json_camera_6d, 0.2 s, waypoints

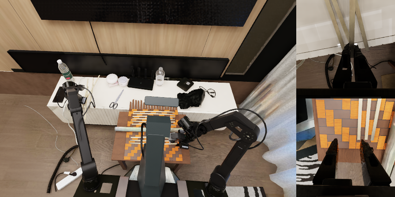R 171 262 941, -39 52 76, 2 -82 57, 29. L -483 25 1186, 8 24 97, 97 20 -13, 7. Camera 1049, 1 -56 -83
{"right": {"position": [0.171, 0.262, 0.941], "rotation": [-0.921, -0.232, -0.312, 0.015, -0.823, 0.567], "gripper": 0.029}, "left": {"position": [-0.483, 0.025, 1.186], "rotation": [0.227, -0.949, 0.217, 0.971, 0.203, -0.129], "gripper": 0.007}}

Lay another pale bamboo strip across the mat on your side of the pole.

{"right": {"position": [0.170, 0.262, 0.941], "rotation": [-0.920, -0.233, -0.314, 0.017, -0.826, 0.563], "gripper": 0.030}, "left": {"position": [-0.483, 0.066, 1.122], "rotation": [0.227, -0.952, 0.207, 0.971, 0.206, -0.119], "gripper": 0.000}}
